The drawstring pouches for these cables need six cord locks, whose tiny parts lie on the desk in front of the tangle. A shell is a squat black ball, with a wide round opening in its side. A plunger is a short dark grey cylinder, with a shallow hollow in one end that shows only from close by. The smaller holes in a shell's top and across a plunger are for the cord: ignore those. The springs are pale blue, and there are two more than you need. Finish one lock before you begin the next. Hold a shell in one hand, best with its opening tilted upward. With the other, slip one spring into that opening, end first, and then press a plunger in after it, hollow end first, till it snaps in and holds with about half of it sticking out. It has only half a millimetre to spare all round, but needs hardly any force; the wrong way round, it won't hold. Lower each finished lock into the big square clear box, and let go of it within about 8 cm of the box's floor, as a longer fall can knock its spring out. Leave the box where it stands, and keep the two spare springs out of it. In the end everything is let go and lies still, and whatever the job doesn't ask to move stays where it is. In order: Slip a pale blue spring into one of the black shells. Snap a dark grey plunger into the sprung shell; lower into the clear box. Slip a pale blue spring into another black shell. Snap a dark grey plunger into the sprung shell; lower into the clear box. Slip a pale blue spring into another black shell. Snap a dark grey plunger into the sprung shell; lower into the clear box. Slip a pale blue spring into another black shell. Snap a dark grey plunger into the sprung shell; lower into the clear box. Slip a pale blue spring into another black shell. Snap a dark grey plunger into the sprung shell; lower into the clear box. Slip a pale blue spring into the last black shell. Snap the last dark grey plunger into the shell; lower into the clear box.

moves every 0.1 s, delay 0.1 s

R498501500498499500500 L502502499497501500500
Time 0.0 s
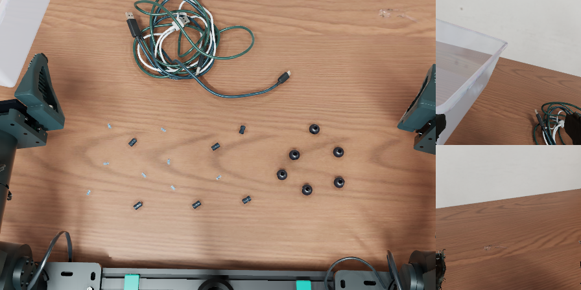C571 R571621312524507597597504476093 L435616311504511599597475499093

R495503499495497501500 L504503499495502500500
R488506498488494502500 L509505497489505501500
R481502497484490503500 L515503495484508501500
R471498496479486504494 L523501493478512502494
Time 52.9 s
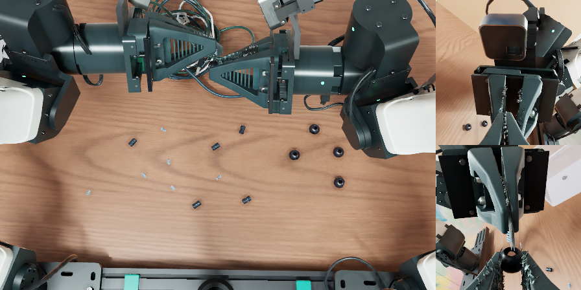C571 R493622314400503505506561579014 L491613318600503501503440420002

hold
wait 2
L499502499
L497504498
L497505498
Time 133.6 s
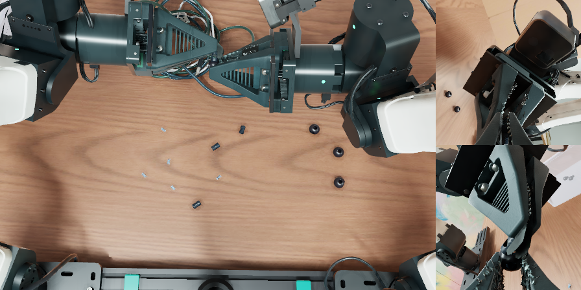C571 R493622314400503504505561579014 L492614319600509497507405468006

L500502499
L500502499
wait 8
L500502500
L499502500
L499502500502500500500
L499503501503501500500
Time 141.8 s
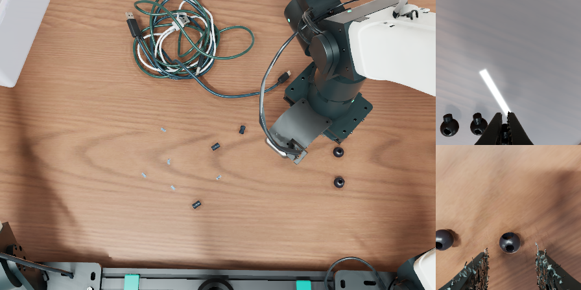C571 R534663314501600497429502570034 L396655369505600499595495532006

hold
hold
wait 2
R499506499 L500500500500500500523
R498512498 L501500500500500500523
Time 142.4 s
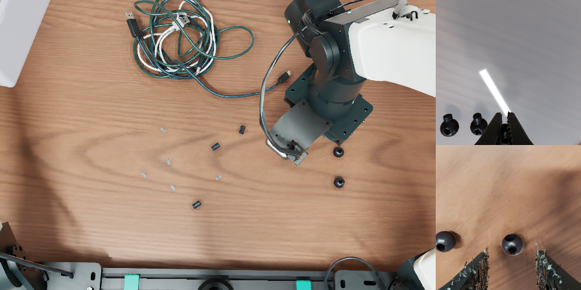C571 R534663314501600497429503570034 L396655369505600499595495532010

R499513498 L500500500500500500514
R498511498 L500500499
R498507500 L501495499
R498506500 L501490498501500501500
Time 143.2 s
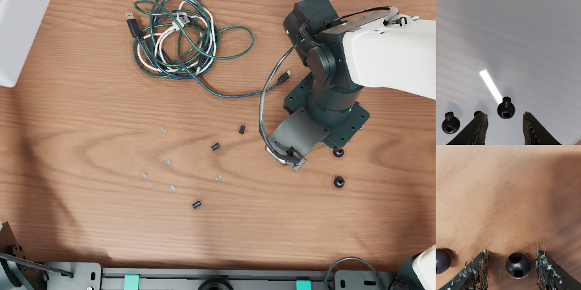C571 R534667313501600496429503570034 L396652369505600500595495532028

R498501500 L506411486514501506500
R498501501 L507420483514501505500
R498501500 L514436467509506503500
R498501500 L519447454504511502500
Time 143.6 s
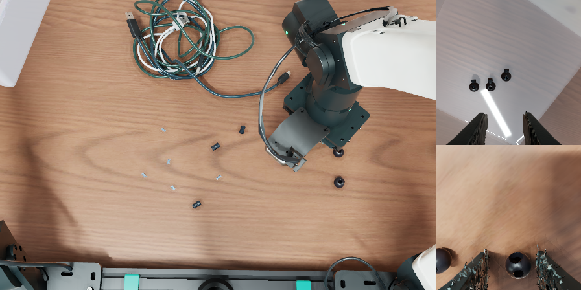C571 R534667313502600497428504570034 L397627366500599516595495531028

L524456443501517501500
L528462437499521500500
L535475436498520498500
L541487438497517497500
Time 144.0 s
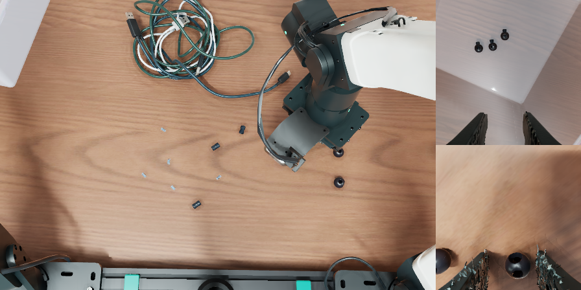C571 R534667313502600497429504570034 L403614349500599516598497519028

L553502441496509494500
L563513443495502492500
L571522449496493491500
L570527454496484492500
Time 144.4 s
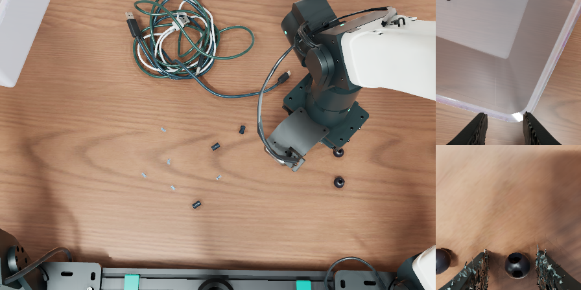C571 R534667313502600497429504570034 L416616329504599509599495511028

L569531457496477493500
L566533458495472494500
L561535459495469495500
L557536460495467496500
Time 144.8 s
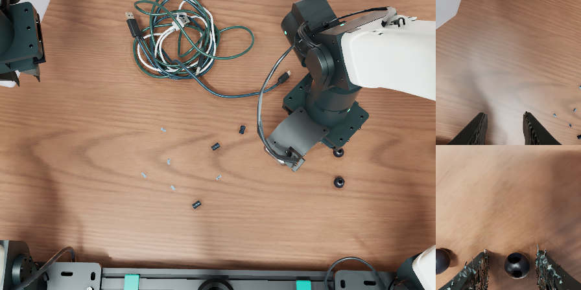C571 R534667313502600497429504570034 L438627317506600506596492526028

L552537460495467498500
L548537461495467499500
L541537463496468500500
L535538466496470501500
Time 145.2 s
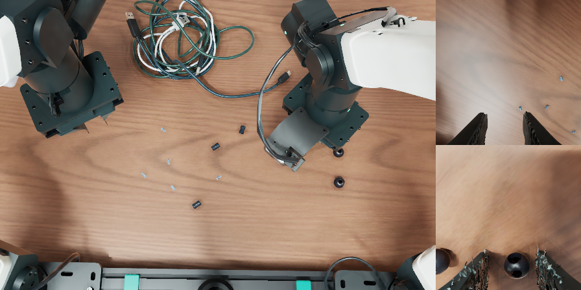C571 R534667313502600497429503570034 L456640307507600503587492549028

L526539469495474502500
L518540472495477503500
L508536477496482503500
L502532481496486503500
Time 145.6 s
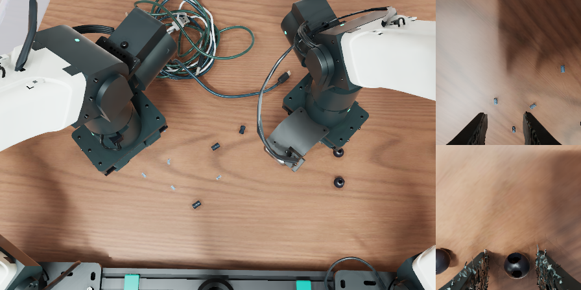C571 R534667313502600497429503570034 L467651300506600503574493567028

L496524485497491503500
L494518487497495503500
L494510489498498503500
L494507490498500503500
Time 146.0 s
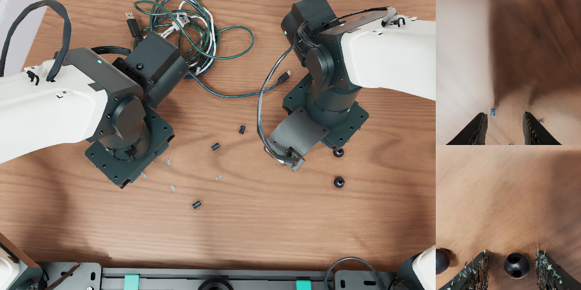C571 R534667313502600497429503570034 L468658298505600503567495574028

L495505490498501502500
L495504490
L495504490
L495504490
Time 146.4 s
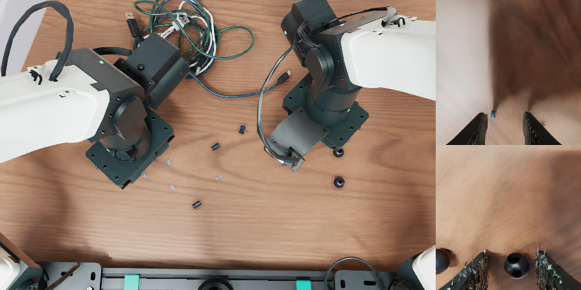C571 R534667313502600497429503570034 L468659298505600502566495575028

L496503492
L498501496
hold
hold
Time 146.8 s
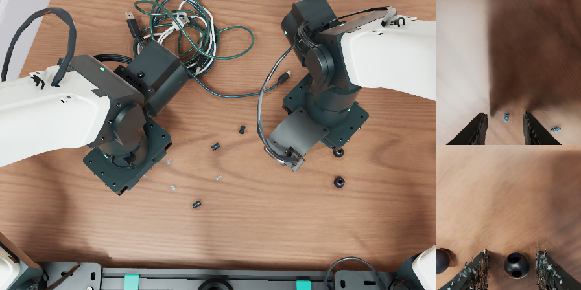C571 R534667313502600497429503570034 L467660296503600500567498574028

hold
hold
L500498501
hold
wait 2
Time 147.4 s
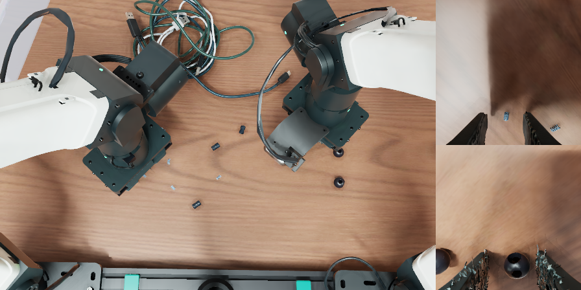C571 R534667313502600497429503570034 L467660296503600501567497574028

hold
R499501500500500501494
R498501500500500501494
R499501499500500501489
R500501499499500500489
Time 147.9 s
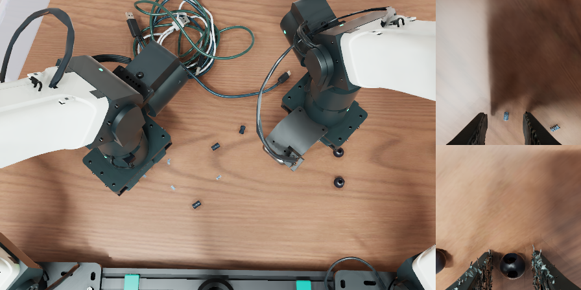C571 R533668314501600498429502570027 L467660296503600501567497574028

R500501498499500500489
R500501499499500501489
R500501498499500500491
R500501498499500500492
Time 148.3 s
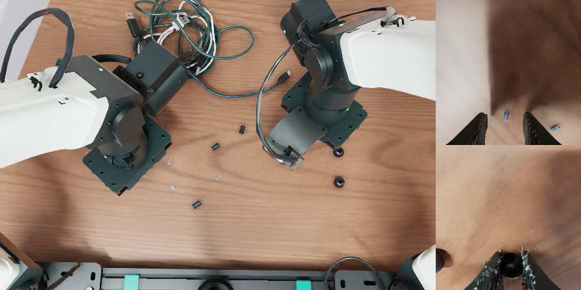C571 R533668314501600498429502570015 L467660296503600501567497574028

R500499499499500501495
R499497501499500501495
R499497501499504500504
R499497501499508500500
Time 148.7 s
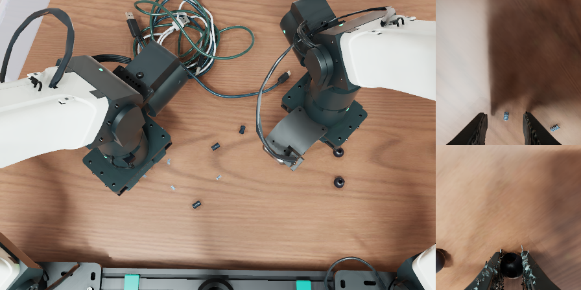C571 R533668314501600498429502570015 L467660296503600501567497574028

R499497502500519501500
R499497502500528500500
R499497502500534500500
R499497502500536500500
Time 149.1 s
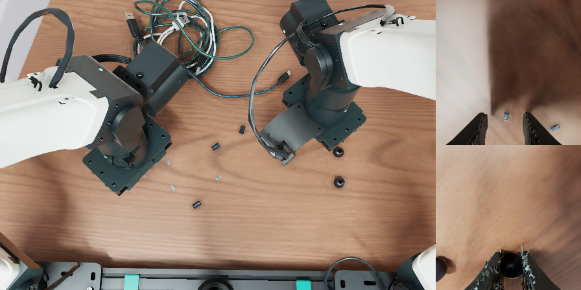C571 R534668314501600498442502581015 L467660296503600501567497574028

R499497502500529500500
R499497502500523500500
R499497502500514500500
R499497502500508500500
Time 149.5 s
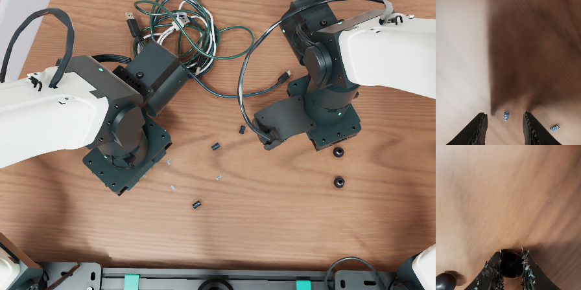C571 R534668313500600498466502594015 L467660296503600501567497574028

R499497502500504500527
R500497502500503500527
R499498503500502500515
R499498504
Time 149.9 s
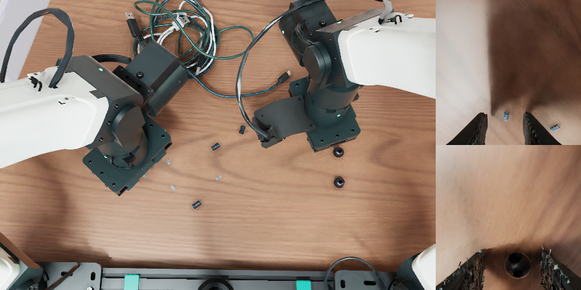C571 R534667312501600496470504595040 L467660296503600501567497574028

R499498505
R500498504
R500498503
R500498502
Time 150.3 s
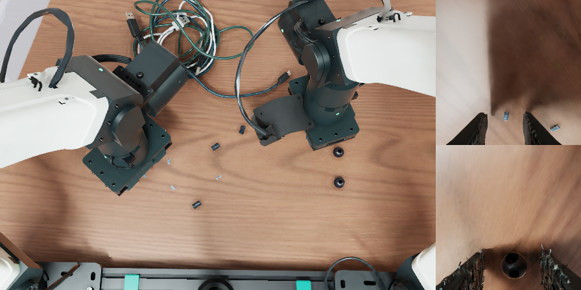C571 R534667313501600496471504596040 L467660296503600501567497574028

R498495506
R497492509
R497487509
R499484504
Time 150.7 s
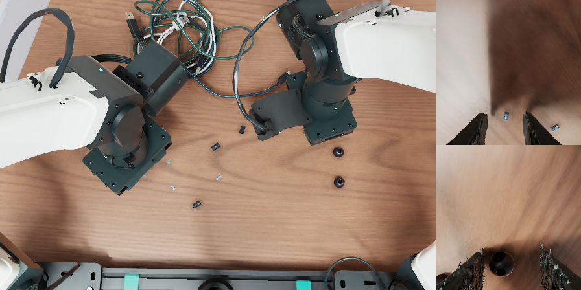C571 R533666315500600497471503596040 L467660296503600501567497574028

R500488500500497500495
R501491500501494500495
R502492499502488501500
R503492498502483501500
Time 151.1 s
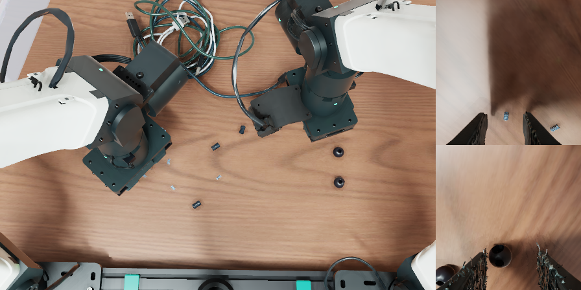C571 R533665315501600495470505595036 L467660296503600501567497574028

R503492496502481501500
R504492495502481501500
R505493494501485500500
R505494493501488500500
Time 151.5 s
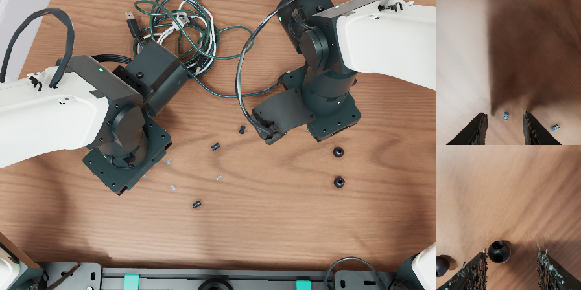C571 R533664315501600496456504590036 L467660296503600501567497574028

R504495494501492500500
R504495495501495500500
R504495495501496500500
R504495495501497500500
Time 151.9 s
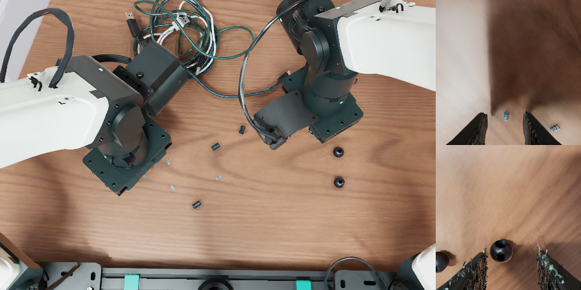C571 R533664315501600496450504586036 L467660296503600501567497574028

R503496497
R503497498
R503499498
R502500498
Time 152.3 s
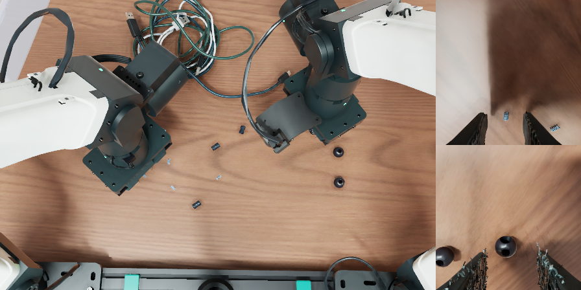C571 R533663314501600497448503585036 L467660296503600501567497574028

hold
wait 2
R503504501500503500500 L501502500500504500494
R504507501500504500500 L502503500500507500494
R504509502500505500500 L501504500500510501495
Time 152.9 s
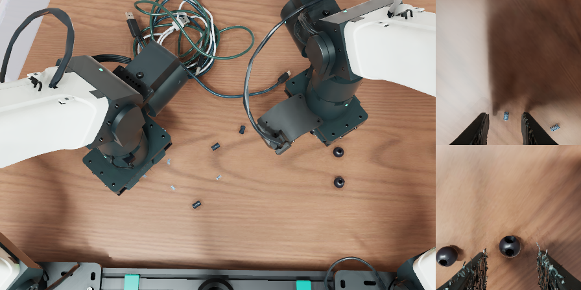C571 R534663313501600497448503585036 L467660296503600501568497573024

R502510503500505500500 L502505500500510501500
R501510503500505500500 L501508499500508501500
R500512501499504499500 L500510499499505501500
R500513499499503499500 L498511497498503502500
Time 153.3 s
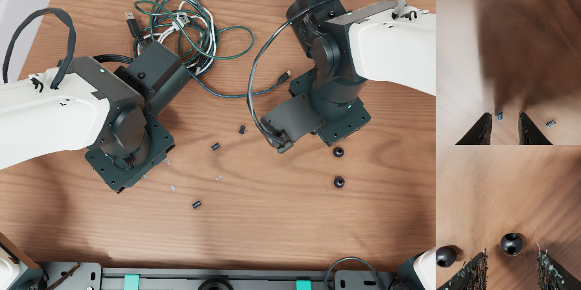C571 R535664314500600498450502587036 L468660297505600503574495567021

R500513499 L497511495498502502500
R500511499 L497510495498501502500
R500509500 L497508496498500502500
R500509500 L498507496498500502500
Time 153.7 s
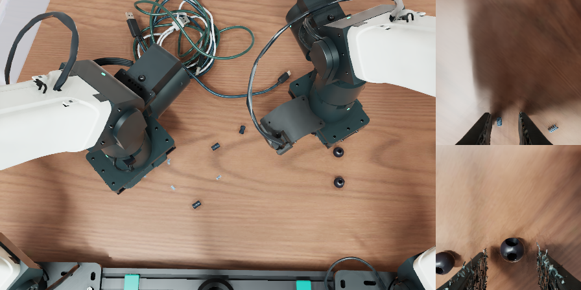C571 R535666314500600498451502587036 L468661297505600503575494566021

R500509500 L498507496498500502500
R500508499 L497507496498500502500
R500506499 L497505497
R500503500 L499503499
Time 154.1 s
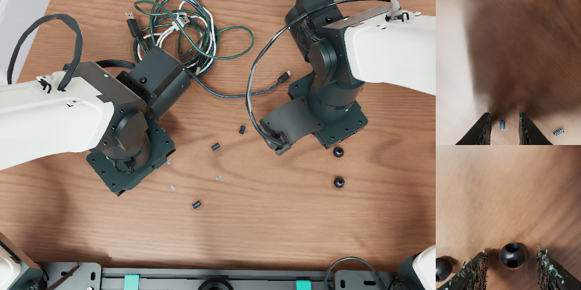C571 R535667314501600497452503588036 L467662296504600501575496566021

L500501500
hold
hold
R500501501500496500494 L500501500500501500494
R502501501501492499494 L500501500500502500494
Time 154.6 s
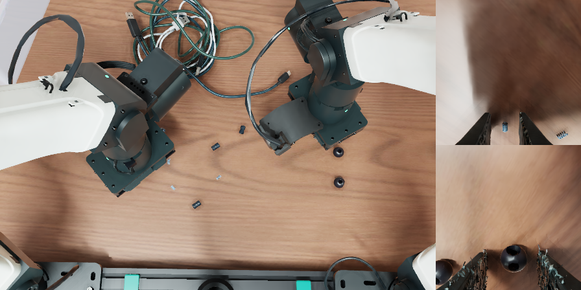C571 R535667314501600497453503588034 L467663296504600501575496566020

R502501500500492499489 L499501499499502501491
R502501499500493499489 L498501498499502501492
R502501499499495499489 L498501498499501501494
R502501498499496499489 L498501498499501501495
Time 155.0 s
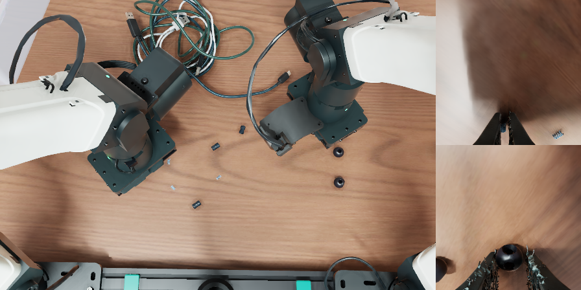C571 R535668314501600498449502586020 L468663297504600502576496565005

R502501498499497500491 L498500498
R502501498499497500492 L498500499
R500495500500499501495 L500496500500501499500
R499490502500502502495 L501491502
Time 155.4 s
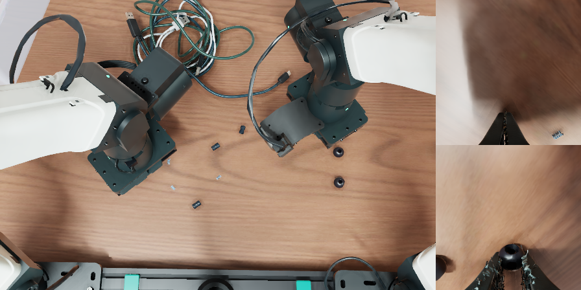C571 R535668315501600498447502585014 L468663297504600502576496565002

R494482506503510507504 L506479507501503491504
R489473511506517512500 L512468514504504483500
R481465516510527522500 L522455525510508470500
R475462516511534529500 L528448528513511462500
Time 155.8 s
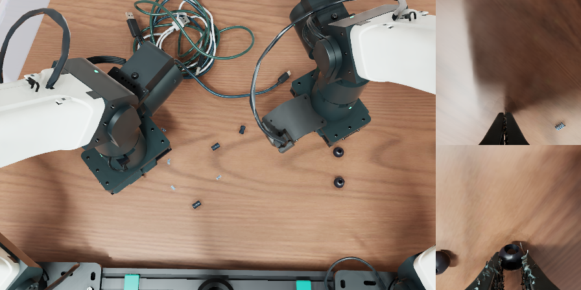C571 R535665315497600500454499589014 L467659297509600501577492564002

R472463513508538535500 L529447527516516459500
R470465508504538538500 L530448524519520457500
R470465506499537542500 L528450518523524459500
R469464505497535544500 L525452512525526461500
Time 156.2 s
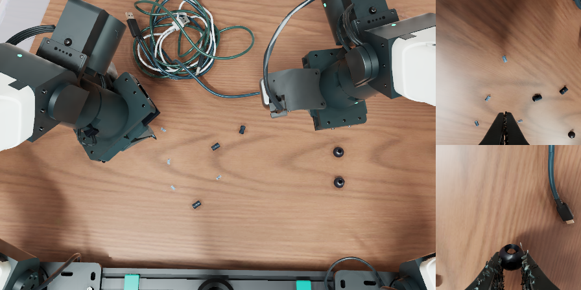C571 R530656320471594519491478597014 L471646307546588515572453551002

R469463504493532547500 L524452509529527464500
R468462502490529549500 L522451508532527466500
R468460500486525551500 L520450505534527469500
R468458497483521553500 L518450503536527471500
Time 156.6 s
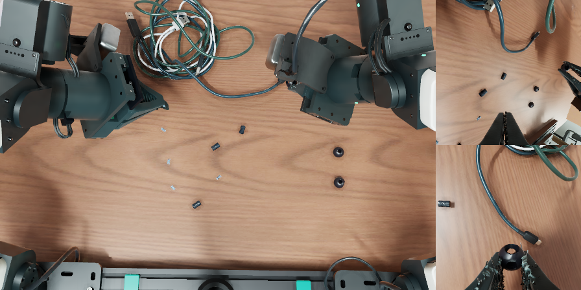C571 R523649324443574535532480593014 L475636313576561524558421518002

R469456494479514554500 L517450501538527475500
R469456490476508554500 L516453498538527478500
R470458486472500550500 L516459496536526482500
R472465481468493545500 L515464494535525484500
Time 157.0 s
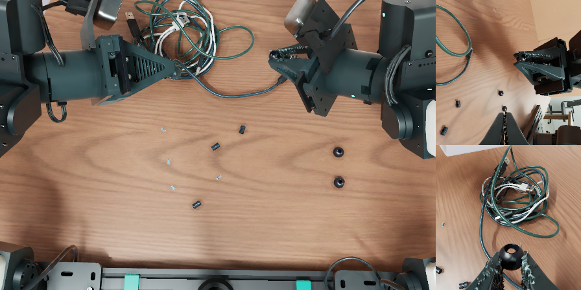C571 R513636327419539544550506587014 L479624318593529524536412470002

R476472479467488537500 L514470493532522488500
R478475478468485531500 L513475491527520491500
R479480477471483524500 L515481490523517493500
R479484475473482519500 L517483491521515494500
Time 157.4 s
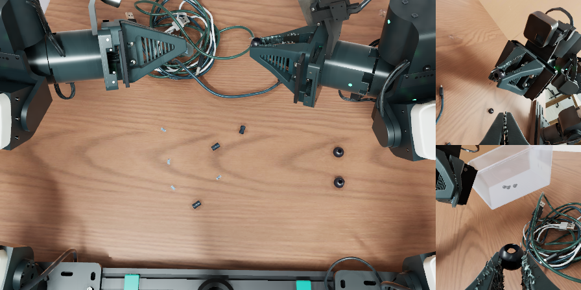C571 R506627325406513532534539586014 L483616320598510514517426435002

R478491471478481512500 L519488490515513496500
R476496467482481508500 L518492491510510497500
R476494470489484504500 L515491493508507498500
R476492475492486502500 L512492495505505498500
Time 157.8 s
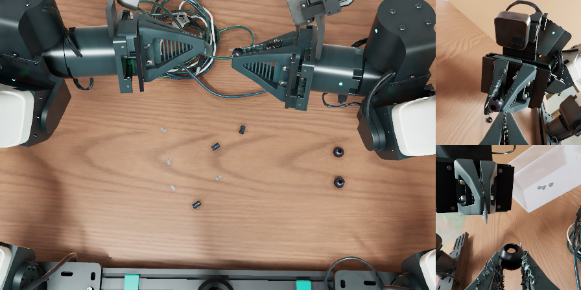C571 R499625318401504516515556582014 L489615319600505506507437423002

R482490485495490501500 L507491498504503499500
R488485494498493502500 L503491500503502499500
R492483500501496502500 L501491501502502499500
R494482501502496503500 L501490501503502499500
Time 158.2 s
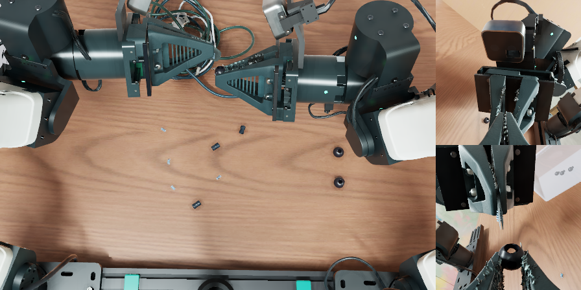C571 R495626314400505508509562578014 L491615317600504503505438421002

R494483500503496503500 L501490501503502499500
R494483500503497503500 L501490501503502499500
R495484500503497502500 L501490501503501499500
R495484500503497502500 L501491500503501499500
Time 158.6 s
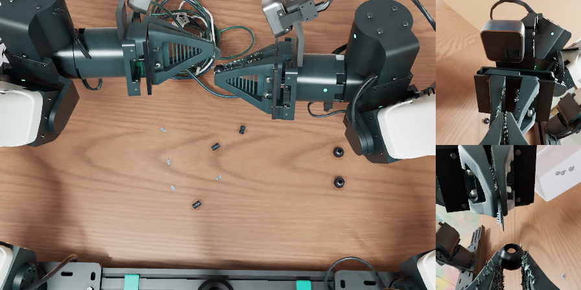C571 R494626314400505508509563577014 L491615318600504503505439421002

R496486500503497502500 L501493499
R497489499502498502500 L500494499
R499494498 L500495498
R500497499 L500496498
